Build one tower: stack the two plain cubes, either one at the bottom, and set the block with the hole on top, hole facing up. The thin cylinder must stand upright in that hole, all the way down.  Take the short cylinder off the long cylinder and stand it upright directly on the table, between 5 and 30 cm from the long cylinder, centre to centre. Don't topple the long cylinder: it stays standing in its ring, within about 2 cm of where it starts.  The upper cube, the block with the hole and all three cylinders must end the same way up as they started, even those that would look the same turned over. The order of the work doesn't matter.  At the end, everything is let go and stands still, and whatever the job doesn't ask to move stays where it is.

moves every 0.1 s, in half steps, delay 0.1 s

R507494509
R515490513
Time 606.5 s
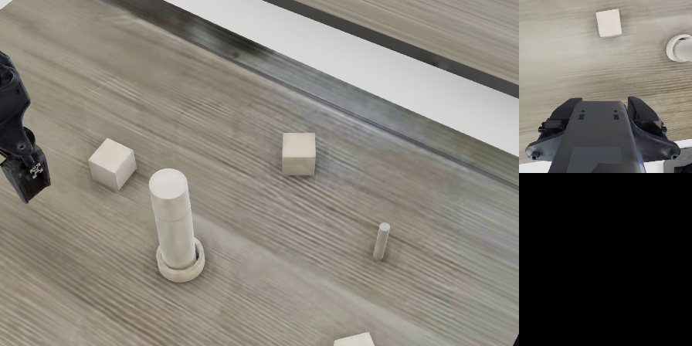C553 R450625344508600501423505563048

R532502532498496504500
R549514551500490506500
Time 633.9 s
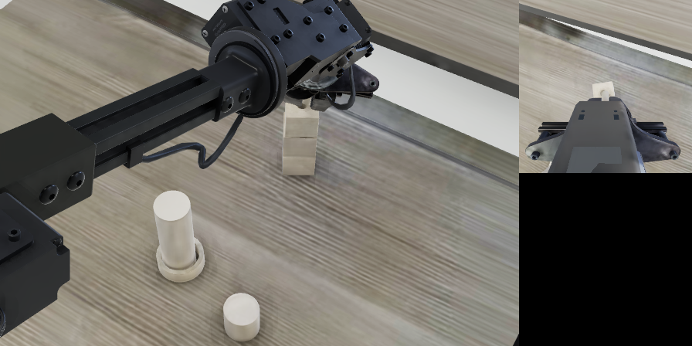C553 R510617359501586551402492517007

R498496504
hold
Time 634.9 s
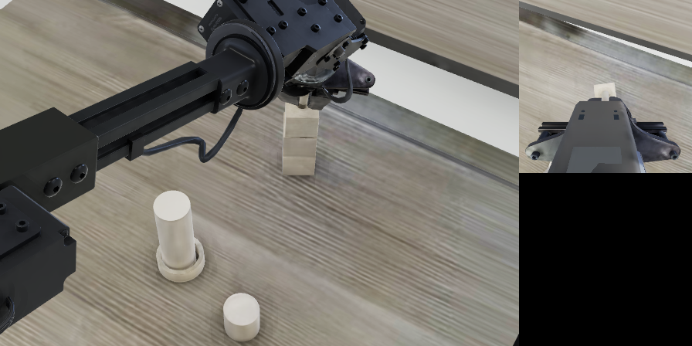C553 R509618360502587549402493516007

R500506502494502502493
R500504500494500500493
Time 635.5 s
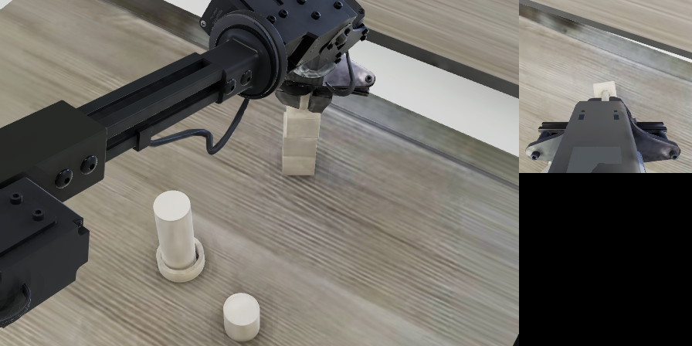C553 R509619360501590543402493517007

R500502502488500501493
R500502504484500499493
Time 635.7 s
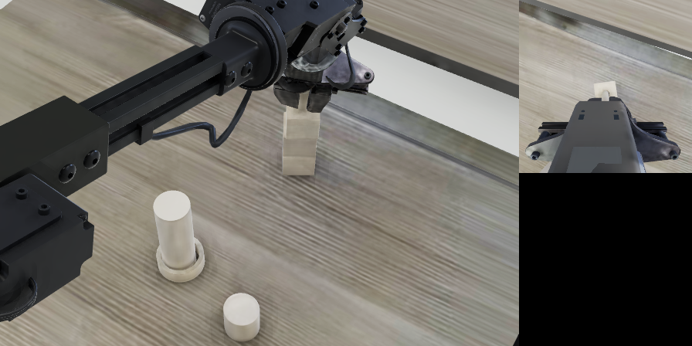C553 R509619360501592538402494518007

R500500506482500499493
R499500508480500501493
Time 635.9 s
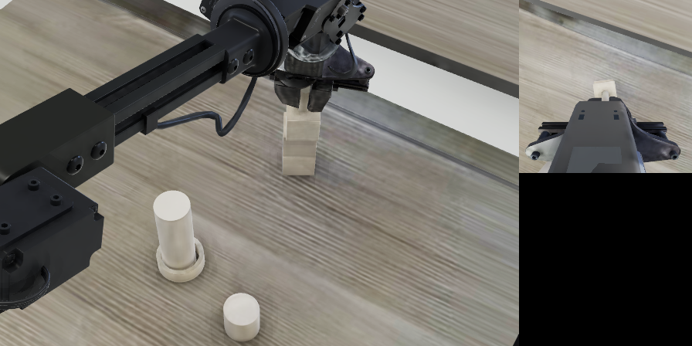C553 R509619360501594533402495518007

R501500508480500501493
R501504510478500500493
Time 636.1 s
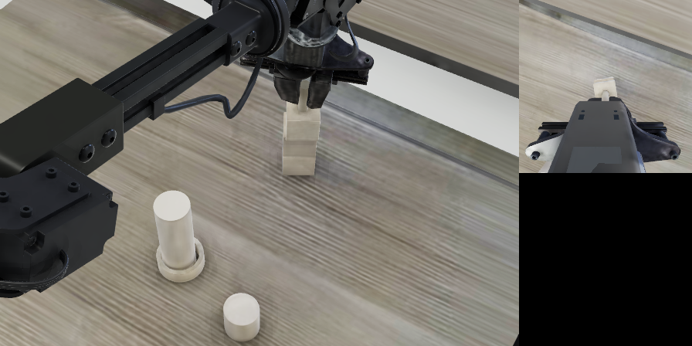C553 R509619360501597526402496519007

R499506510476500500493
R500504506486498501493
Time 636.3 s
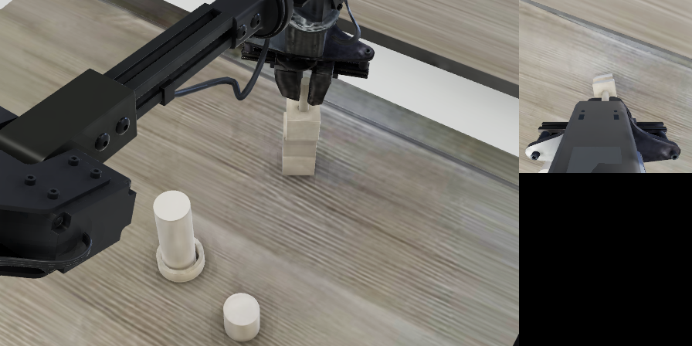C553 R509619361501599517402498519007

R500504504
hold
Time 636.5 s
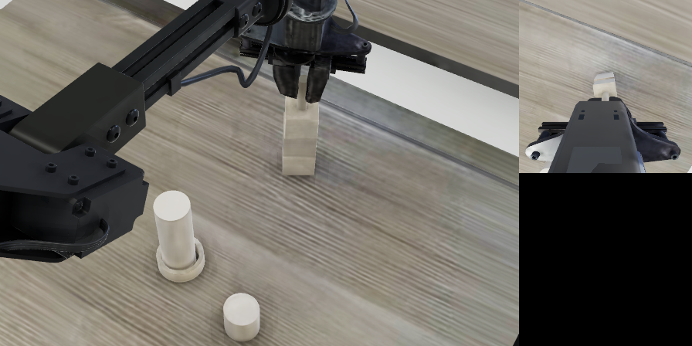C553 R509619362501599513402498519007

hold
hold
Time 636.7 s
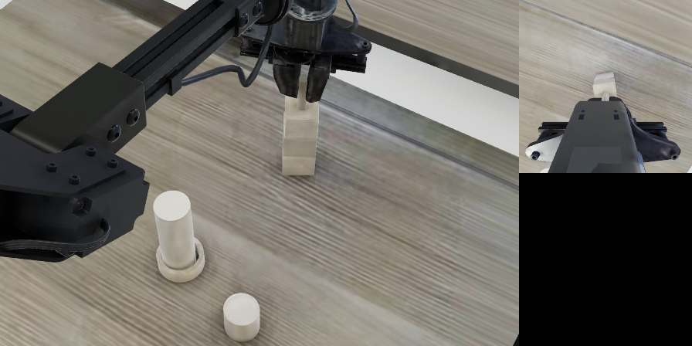C553 R509619362501599513402498519007

R502502502492500499493
R502506504484500499493
R500512506486502499493
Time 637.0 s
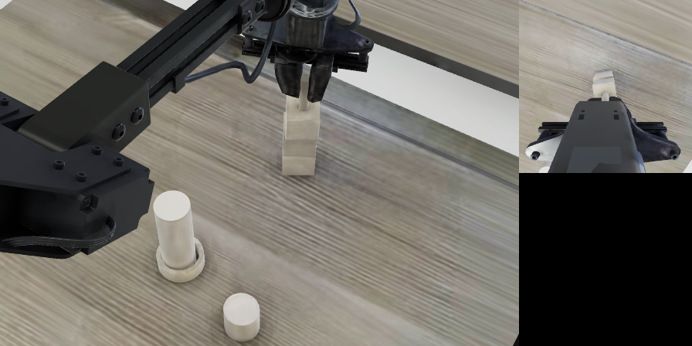C553 R509619362501600508402500519007

R497518508490500501493
R498518504492500501493
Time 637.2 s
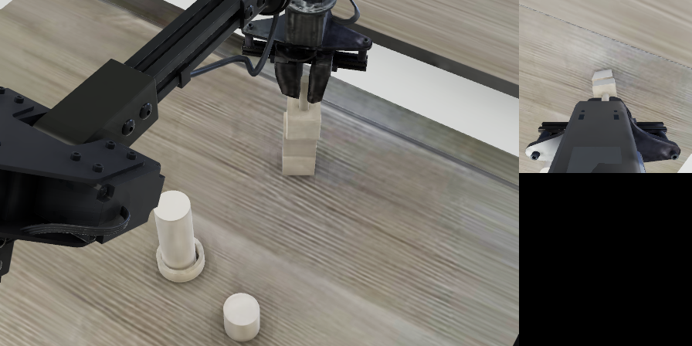C553 R509620363501600505402500519007

R500520502492500499493
R498522502
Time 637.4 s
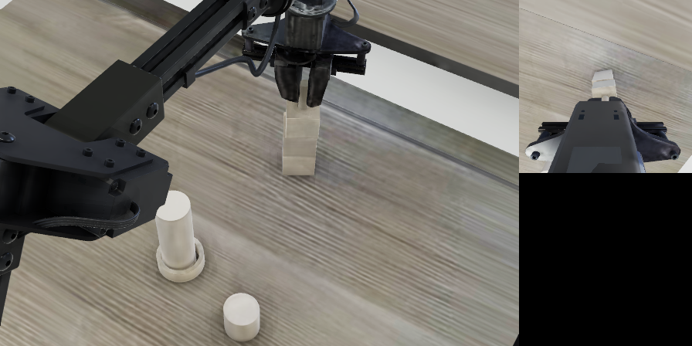C553 R509623363501600501402500519007

R498520500
R498512500500500500515
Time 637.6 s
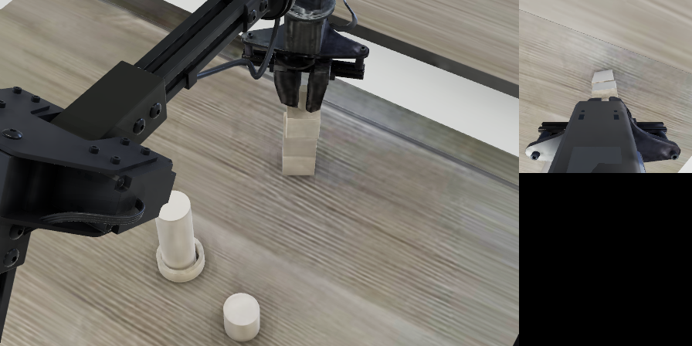C553 R509624363500600500402500519007

R498504500500500500515
R498506500500500500511
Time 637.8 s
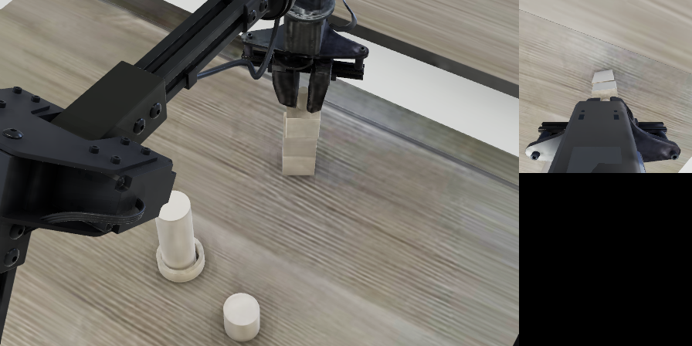C553 R509624363500600500402500519014

R500504500
hold
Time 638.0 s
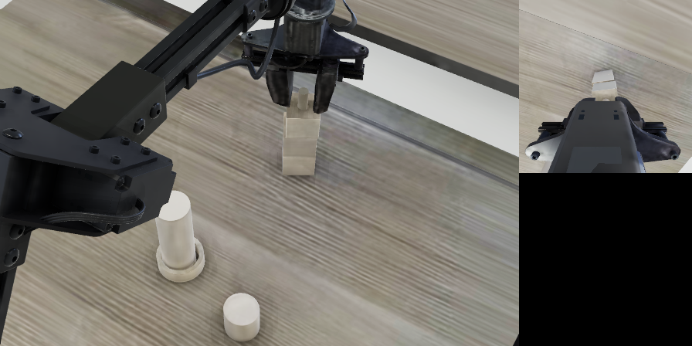C553 R509624363500600500402500519020

R498504500
R498504500
